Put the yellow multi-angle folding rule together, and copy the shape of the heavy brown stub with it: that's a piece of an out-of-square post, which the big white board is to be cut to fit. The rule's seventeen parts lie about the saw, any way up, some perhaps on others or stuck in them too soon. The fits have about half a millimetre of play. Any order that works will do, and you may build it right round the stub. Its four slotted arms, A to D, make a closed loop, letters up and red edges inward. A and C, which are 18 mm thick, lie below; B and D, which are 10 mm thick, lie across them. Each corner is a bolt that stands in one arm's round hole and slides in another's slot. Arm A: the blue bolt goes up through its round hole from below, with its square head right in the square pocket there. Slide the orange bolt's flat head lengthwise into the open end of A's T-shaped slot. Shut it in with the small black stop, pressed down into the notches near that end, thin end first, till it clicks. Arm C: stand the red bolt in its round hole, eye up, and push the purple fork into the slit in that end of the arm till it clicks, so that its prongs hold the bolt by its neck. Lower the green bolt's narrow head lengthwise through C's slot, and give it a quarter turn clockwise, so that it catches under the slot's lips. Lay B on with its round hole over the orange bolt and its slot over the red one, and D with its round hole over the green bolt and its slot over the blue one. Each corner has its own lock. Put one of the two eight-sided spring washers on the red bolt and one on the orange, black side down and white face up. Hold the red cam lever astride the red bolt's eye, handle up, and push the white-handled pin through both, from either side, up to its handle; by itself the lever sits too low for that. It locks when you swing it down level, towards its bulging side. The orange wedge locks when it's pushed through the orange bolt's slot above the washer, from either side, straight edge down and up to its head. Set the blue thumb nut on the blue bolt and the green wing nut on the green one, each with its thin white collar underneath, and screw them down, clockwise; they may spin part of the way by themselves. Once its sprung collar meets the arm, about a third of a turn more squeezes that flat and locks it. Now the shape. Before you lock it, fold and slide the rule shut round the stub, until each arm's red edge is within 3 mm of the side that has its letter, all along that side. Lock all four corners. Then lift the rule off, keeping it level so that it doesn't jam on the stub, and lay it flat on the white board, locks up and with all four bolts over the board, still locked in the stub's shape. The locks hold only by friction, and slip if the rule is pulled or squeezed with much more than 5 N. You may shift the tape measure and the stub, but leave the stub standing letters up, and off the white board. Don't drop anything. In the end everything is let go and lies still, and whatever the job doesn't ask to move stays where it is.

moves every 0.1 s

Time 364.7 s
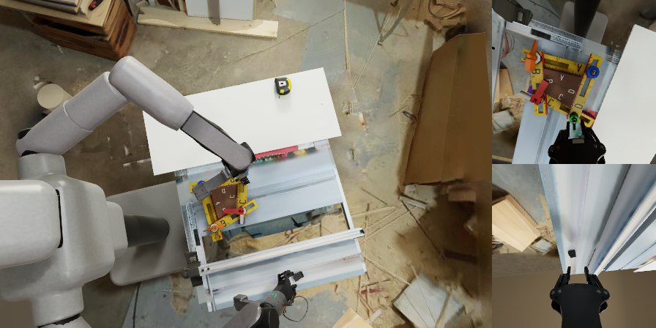C579 R537768205547585523473489596033e446696141 L495770290501600500448500585027e433670331

R504524493492479481500 L503496501
R501524498495488490500 L503496501
R500523500498497499500 L503497501
R503511502 L503497501
R501505501 L503498501
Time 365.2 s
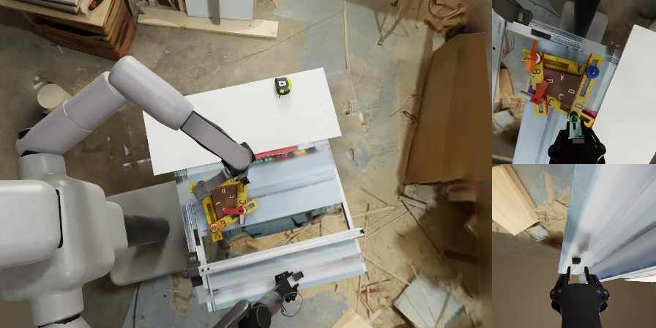C579 R539777204554580526459499591033e444699139 L495769290501600500448500585027e433669331

L503498501
L503497501
L503498501
L503498501
L503498501
L503498501
L503498501
L502498501
L502498500
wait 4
R501502499
R503504499499501500500
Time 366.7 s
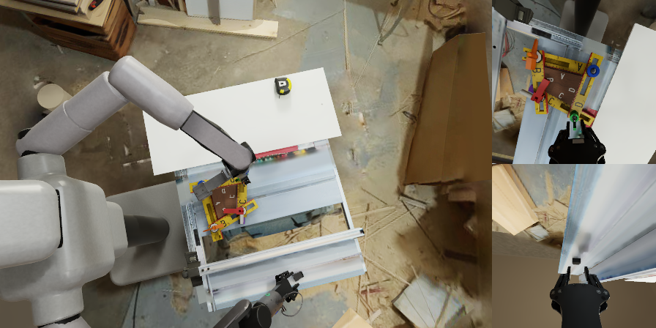C579 R539777203555580525459499591033e444699140 L496769290502600500448501585027e433669331

R503508499
R503509502
R502509501
R502507501
R501505500
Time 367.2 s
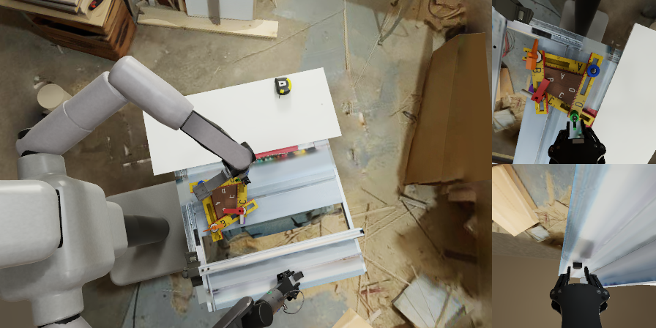C579 R541781204555580524460500591033e446700141 L496769290502600500448501585027e433669331

R501505501
R501506501
R501506501
R501504500
hold
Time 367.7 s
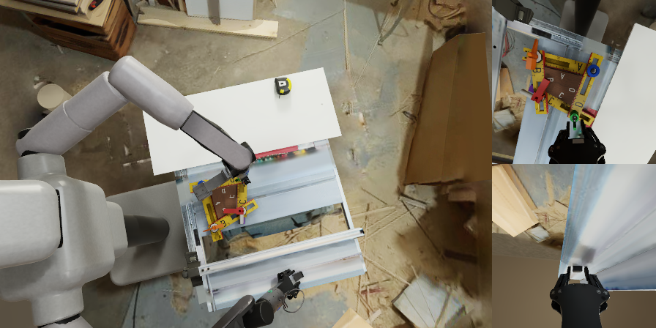C579 R541783204555580524460500591033e447701142 L496769290502600500448501585027e433669331

hold
hold
hold
R500500500500500500467
R500500500500500500467
R500500500500500500478
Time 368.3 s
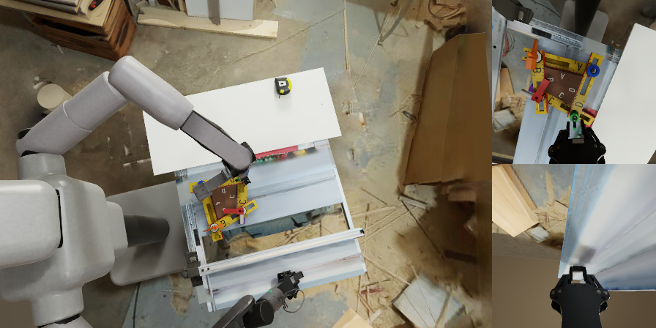C579 R541783204555580524460500591023e447701142 L496769290502600500448501585027e433669331

R500500500500500500478
R500500500500500500478
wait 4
R500497500
R500495500
R500490500
R501485500
R498477501505508508490
R493473503509516516490
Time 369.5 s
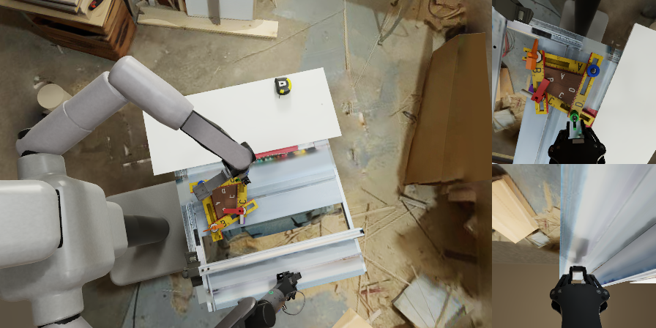C579 R539780204550583524464495593023e447700142 L496769290502600500448501585027e433669331

R488466509510519519490
R480467513510519521490
R471468517510518521490
R465471518510519521490
R462476520509518519490
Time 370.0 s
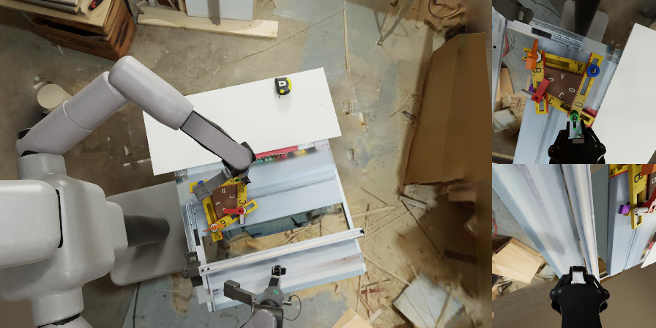C579 R523765212521594528511470595023e449695144 L496769290502600500448501585027e433669331

R463480518509516518490
R464485517508514516490
R467489515507513514490
R467492515507511514490
R467494514506511514490
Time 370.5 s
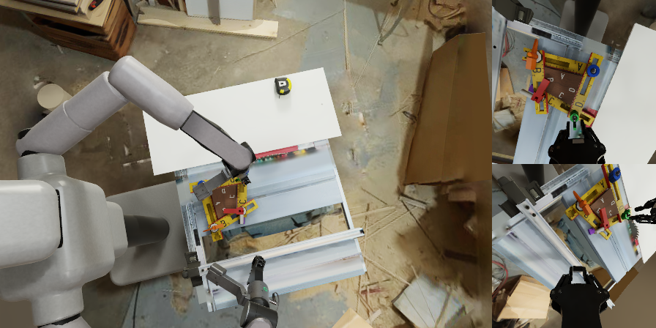C579 R505760221502592538544465583023e446694141 L496769290502600500448501585027e433669331

R467497514506512514490
R466499515506512514490
R464502515507513516490
R463503517508514517490
R461507517509517520490
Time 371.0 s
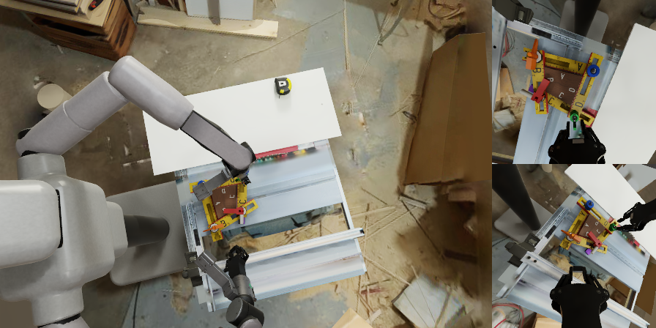C579 R487760230487584552572472563023e442696137 L496769290502600500448501585027e433669331

R460510518510518523490
R466515514509518523490e488505491
R472518511509518523490
R482518506507516520490
R488518503506514517490
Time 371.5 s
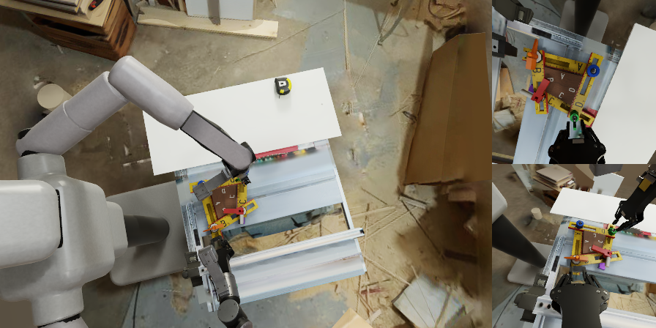C579 R474766238478566571594496533023e437699134 L496769290502600500448501585027e433669331

R494518503503508509490
R497519502501502503490
R498509503
R499503501
hold
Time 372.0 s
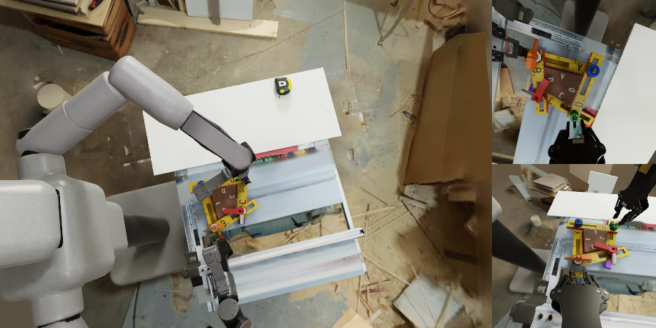C579 R473772239477564574596500529023e437701134 L496769290502600500448501585027e433669331

hold
R501501499
R502503498
R502503498
hold
hold
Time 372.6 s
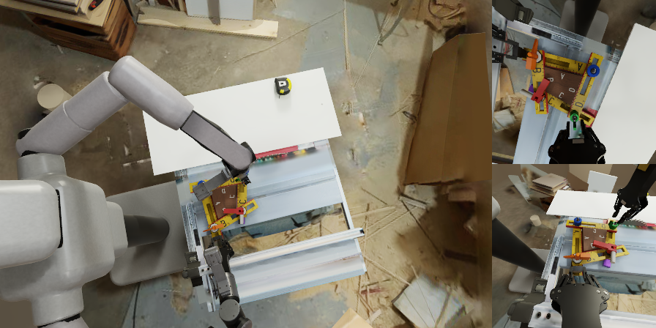C579 R474773238478564574596500529023e437702134 L496769290502600500448501585027e433669331

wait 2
R499502500500501500490
R499504500
R498506500
R499506500
R500505500
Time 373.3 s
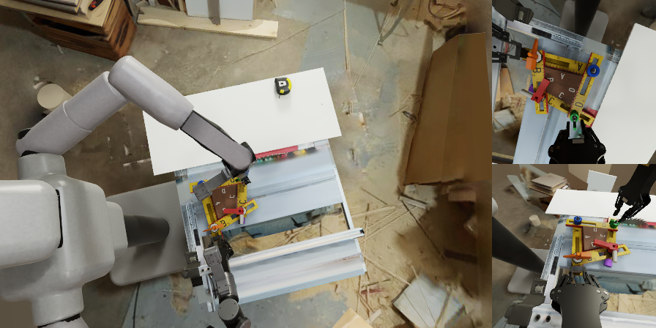C579 R474775238478564574596500528023e437702134 L496769290502600500448501585027e433669331

R500504500
R499502499
hold
hold
R499503500502501500490
R499506501504501500490
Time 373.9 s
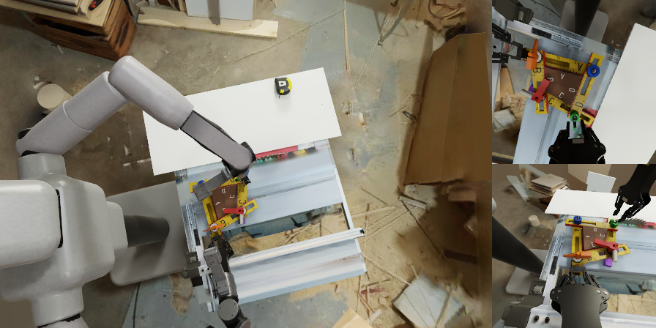C579 R474776238479562575596499528023e437703134 L496769290502600500448501585027e433669331

R499507501504501501490
R499505500
R498503500
R498502500
R498502500499500501490
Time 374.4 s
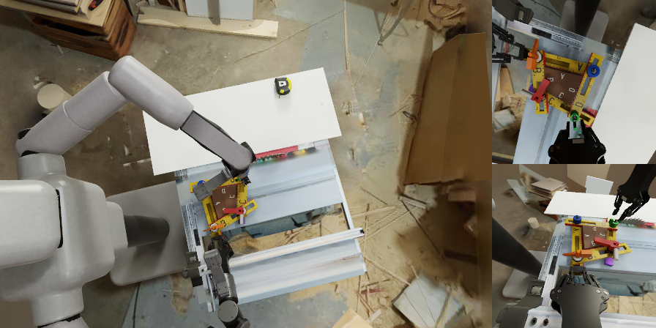C579 R474777238479560577596498527023e437704134 L496769290502600500448501585027e433669331

R498502500
R498502500
R499500500
R499499501
hold
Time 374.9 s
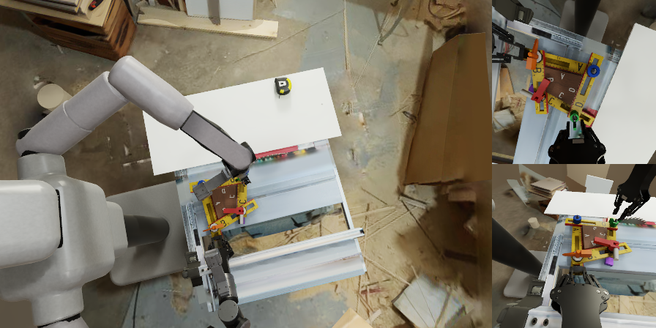C579 R474777238479561577596499527023e437703135 L496769290502600500448501585027e433669331

hold
hold
hold
R499499501501499500525
R499499501501500500525
R500500501500500500520
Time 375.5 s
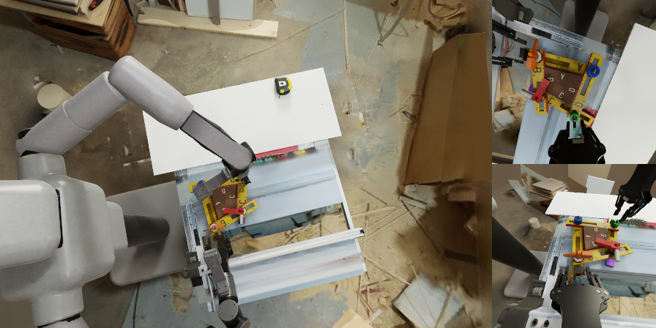C579 R473777239478560577596499528044e437704135 L496769290502600500448501585027e433669331

R501500500500500500505
R502500499
R503500499
R502500500
R502500500
R502500500
R502499500
R502499500
R502500500
R502500500
R502499500
R502499500
R502500500
R502500500
R502499500
R502499500
R502500500
R502503500497501498500 L500505500500501501510
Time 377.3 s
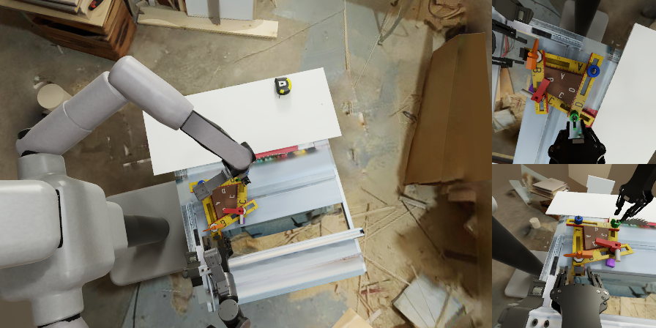C579 R473778238478561576596500528047e438704135 L496769290502600500448501585029e433670330

R502506501493501497500 L501510499499502502510
R502505502491501497500 L500514499499501502506
R503503504491501497500 L500513500
R503501503495500497500 L499509500
R502500503496500498500 L499508501
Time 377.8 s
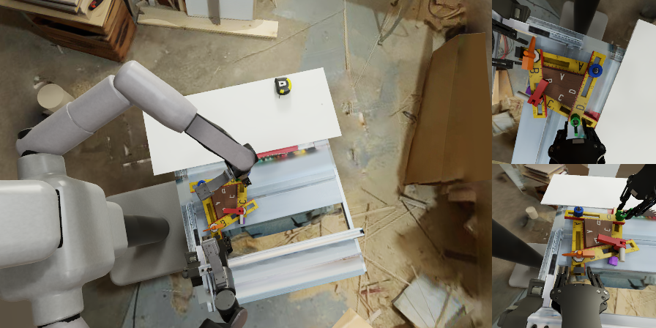C579 R473781239481572567596500527047e439703136 L496773290500600499449501586036e435672329

R503502501495501498500 L499508501
R502501503495500497500 L499509501
R502501502496500498500 L500507500
R502501502 L499507501
R503504500 L499507501
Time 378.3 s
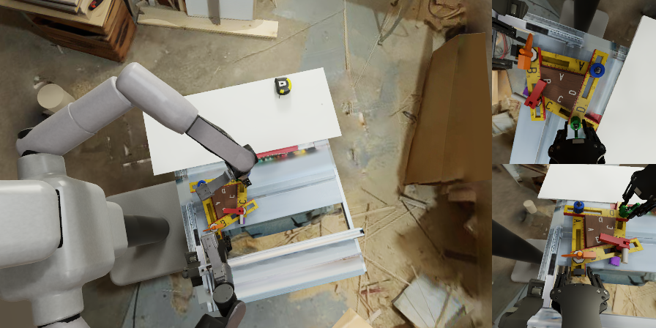C579 R473782240482576562596500527047e441703137 L496776290500600500449501586036e435674329

R503504500 L499506501
R502503500 L499504501
R502501500 L500502501
R502500499
R502500500
R502500500
R502500499
R502500499
R502500500
R503500500
R502500499
R502500499
R502500500
R502500500
R502500499500500499494 L500500500500500500494
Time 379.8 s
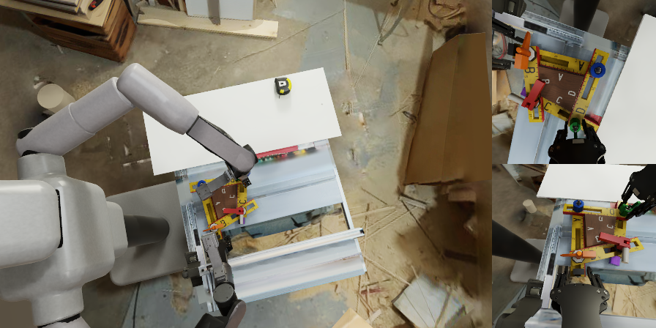C579 R473783240483576562596500527047e441703137 L496777290500600500449500586036e435675329

R502500499500500499494 L500500500500500500494
R502500500500500499488 L500500500500500500488
R502500500500501499488 L500500499500500500488
R502500500500501500488 L500500499500500500488
R502499500500500500488 L500500500500500500488
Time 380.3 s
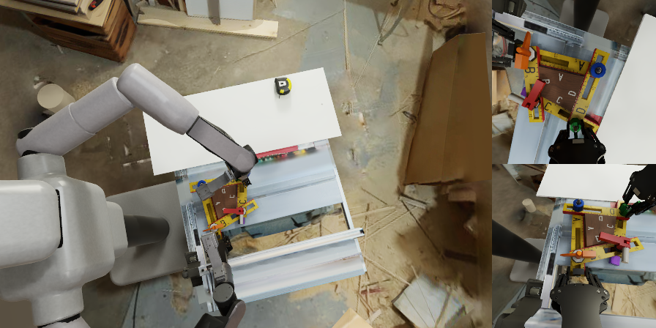C579 R473783240483577562596500527036e441703137 L496777290500600500449500586026e435675329

R502499500500500500494 L500500500500500500494
R502500500500500500494 L499500500500500500494
R502500500501501499494 L499500500500500500494
R502499500501501499504 L500500500500500500504
hold
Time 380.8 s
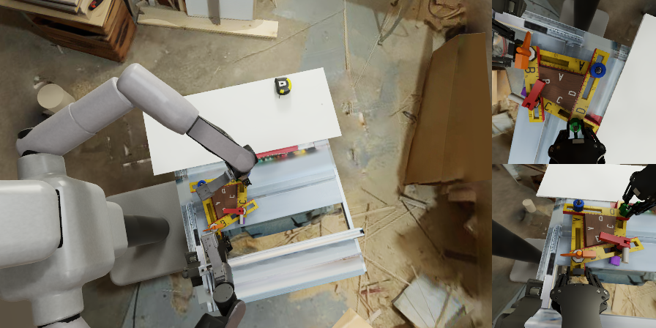C579 R473783240483576562596500527036e441703137 L496777290500600500449501586026e435675329

R502500500
R502500500
R502499500
R502499500
R502500500
R502500500
R502499500
R502499500
R502500500
R502500500
R503499500500500500500 L499500500
R504499499500499500500 L499500501500499500500
R504498500 L499498501
R503497500 L499497501
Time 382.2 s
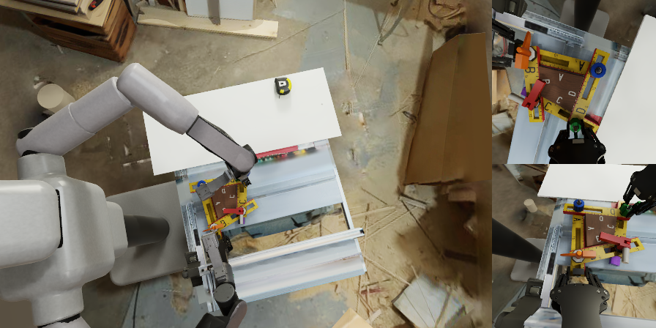C579 R473783240482576562596500528036e441703138 L496777290500600499448501586026e435675329

R503494500 L500495500
R504492500 L501492500
R504490500 L501490501
R504489500 L502489500
R504492500 L502492500
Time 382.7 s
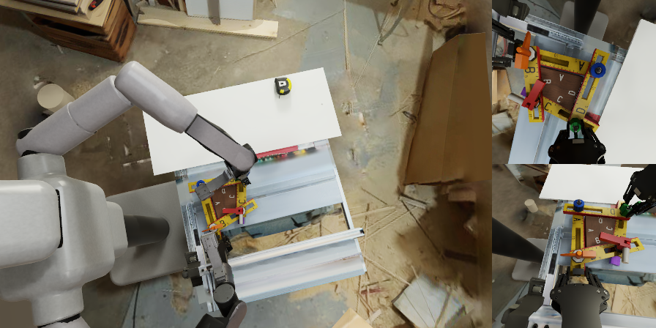C579 R473780240482577562596500528036e441702137 L496775290500600500448500585026e435673329

R504496500 L502495500
R504497500 L501497500
R504497500 L501497500
R504498500 L501498500
R504498500 L501498500
R503498500 L501498500
R503498500 L501498500
R504498500 L501498500
R504498500
R503498500
R503499500
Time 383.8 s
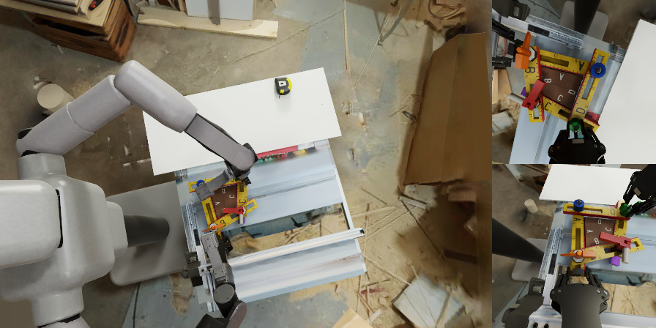C579 R473780240482576562596500528036e441702137 L496774290500600500448500585026e434672330

R503499499
R503499499
R503499499
R503494500 L500495500
R503489499 L500490500
R503486499 L500487500
R503486499 L500487500
R503486500 L500487500
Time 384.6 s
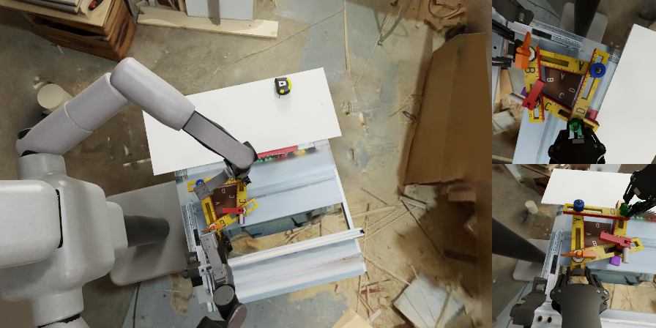C579 R473774240482576562596500528036e440700136 L496769290500600500448500586026e434670330

R503486500 L500487500
R503491499 L500492500
R503496499 L500498500
R502499499
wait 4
R501499503 L498501503
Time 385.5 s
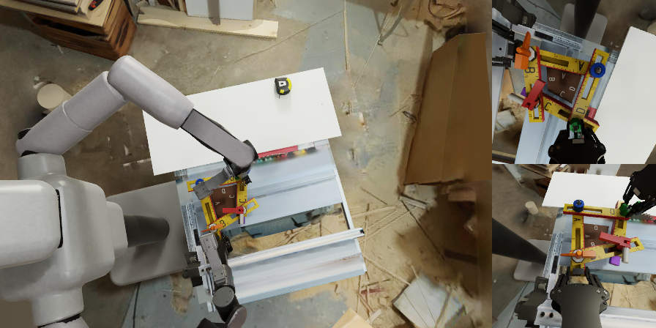C579 R474772240482576562596500528036e440699136 L496766290500600499448501586026e433668331

R500499506 L498500506
R497499514 L495499514
R494498520 L493498520
R491497527 L490498527
R490497531 L489498531
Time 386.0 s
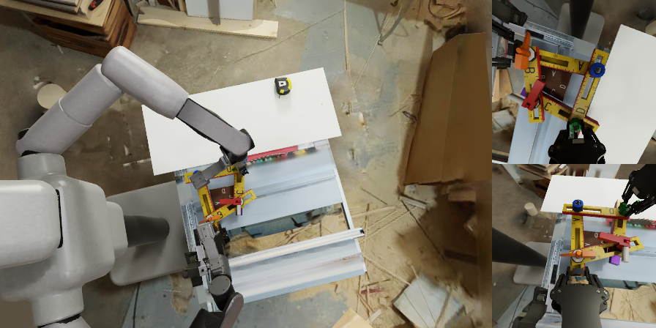C579 R471771248482577562596500527036e444701139 L493765299500600499448501586026e429667336

R488497534 L487498534
R487497536 L487498535
R491498526 L490499526
R491498526e510513515 L490499526
R488498532e511515520 L488499531
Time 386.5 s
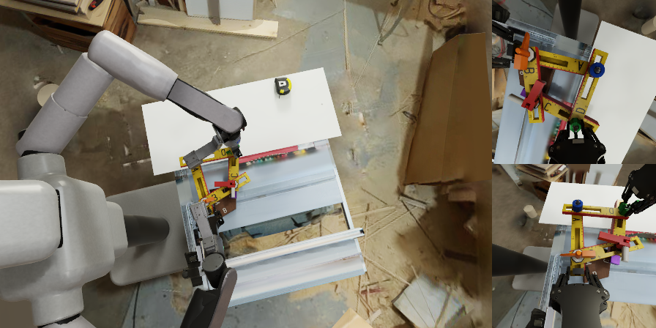C579 R466770263483577562596500527036e450704147 L488764314501600499448501586026e421666345

R488499531 L489500530
R488499530 L489501529e484507518
R488499533 L488500532e482509519
R488500531 L488501530
R488501531 L489503530
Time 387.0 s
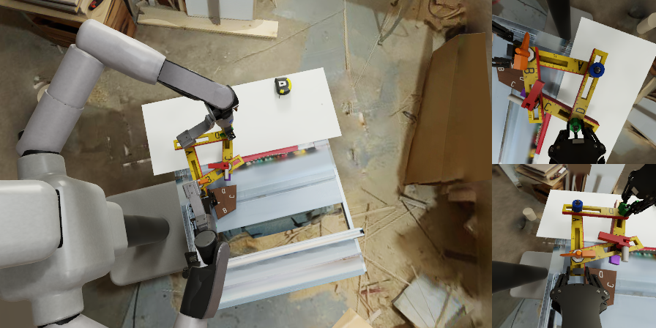C579 R461769278483577562596500527036e456710159 L483764329500600499448501586026e413669354

R487502534 L488504533
R488502530e506516526 L489503529
R488504531e504518527 L489505529
R488506534 L489507533e484513513
R489505527 L490507526e487513511
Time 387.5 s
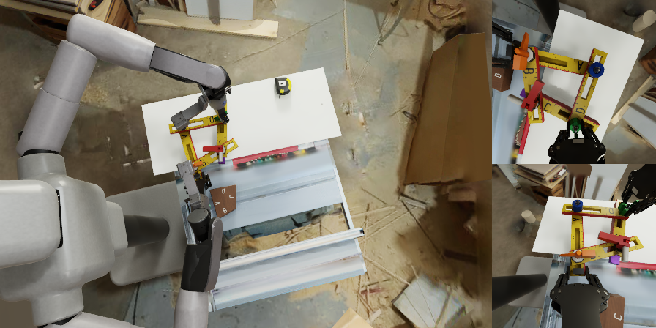C579 R456772293482577562596500527036e459716172 L478766344500600499449501586026e405672360

R490505524 L492508523
R491506525 L493507523
R491505522 L492507521
R492505518 L494507517
R493505516 L495507514
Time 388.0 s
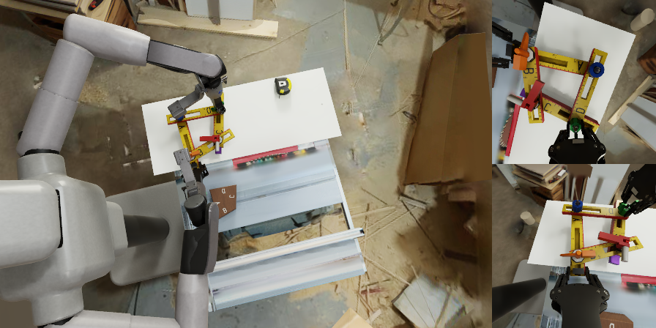C579 R453774302483577562596500527036e460719181 L475769353501600499449501586026e402675362

R494505514 L495506513
R495503511 L496505509
R496504508 L497505507
R496504507e497508506 L498505506
R496504507e496508506 L498506506e498508502
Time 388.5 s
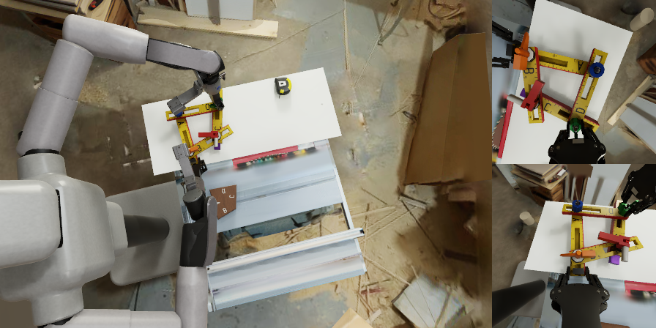C579 R452776306483577562596500527036e459721185 L474771357500600499448501586026e400676363

R496503506 L498504504e498508502
R497504504 L499505502
R499505502 L500506501
R499504502 L500506500
R499502502 L500503500
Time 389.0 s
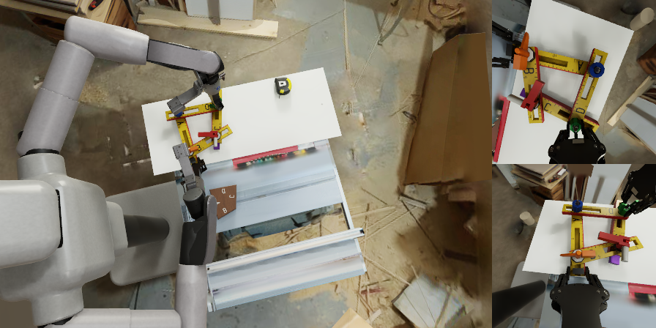C579 R451779307482577562596500527036e459723186 L473774358500600499448501586026e400679364

R499500502
R499499502
R499499502
R499500502
R499500502
R499499502
R499499502
R499499502
R499499502
R499499502
R499499502
R499499502
R499502502 L500503500
R499504501 L500505500
R499505501 L500505499
R499504500 L500504499
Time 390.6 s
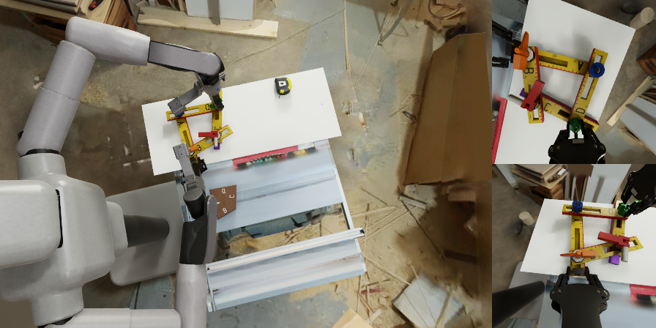C579 R451780307483576562596500527036e458724186 L473775358500600500448500586026e400679364

R499504500 L500504499
R499502500 L500502499
hold
hold
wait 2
R499501500500500500514 L500501499500500500514
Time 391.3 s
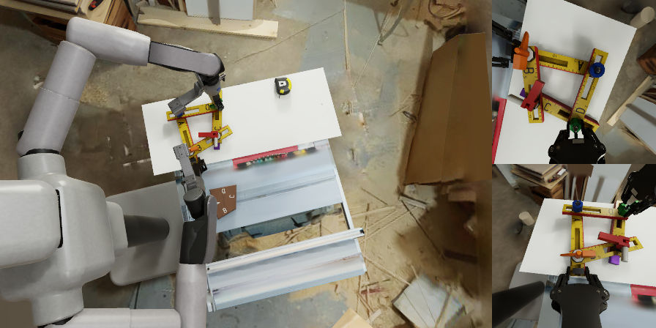C579 R451781307483576562596500527038e458724186 L473776358500600500448500586027e400680364

R499501500500500500513 L500501499500500500512
R499501499500499500509 L500500500500500500509
R498501499 L500500500
R498502498
R499502498
R499502498
R499502498
R499502498
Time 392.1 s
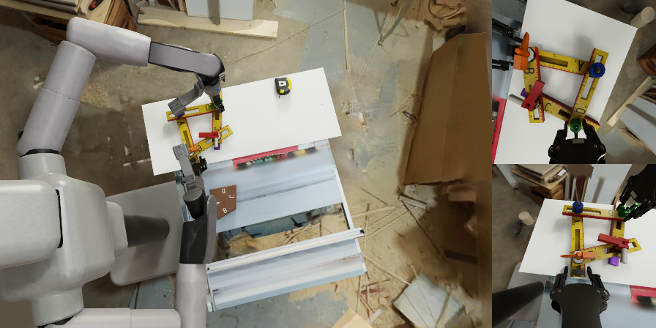C579 R451781308483576563596499528048e458724186 L473776358500600500448500585037e400679364

hold
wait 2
R501495497 L499492500
R501490496 L499485500
R502486496 L500481500
R502486496 L500481500
